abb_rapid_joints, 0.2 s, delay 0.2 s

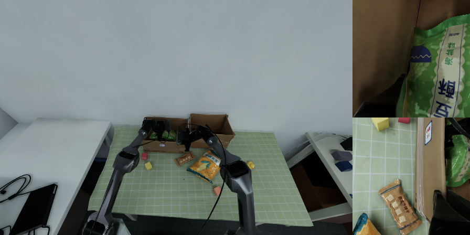R joints 24 128 -106 29 51 -87, 468 -15 151, 21 50 -84, 97 2 26, 9. L joints -12 154 -142 -17 55 76, 594 113 65, 36 -30 -88, -93 -18 -32, 99. Camera -45 6 937, 68 2 -73, 6 -100 3
T_ROB_R: MoveAbsJ [23.8,128.0,-106.2,28.7,50.9,-87.3], vmax, fine, tool0;
T_ROB_R: g_MoveTo 8.8;
T_ROB_L: MoveAbsJ [-11.5,154.4,-141.8,-16.6,55.3,76.3], vmax, fine, tool0;
T_ROB_L: g_MoveTo 99.0;

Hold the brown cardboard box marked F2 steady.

T_ROB_R: g_MoveTo 4.4;
T_ROB_L: MoveAbsJ [-10.5,150.4,-138.8,-19.1,55.2,77.2], vmax, fine, tool0;
T_ROB_L: g_MoveTo 99.8;
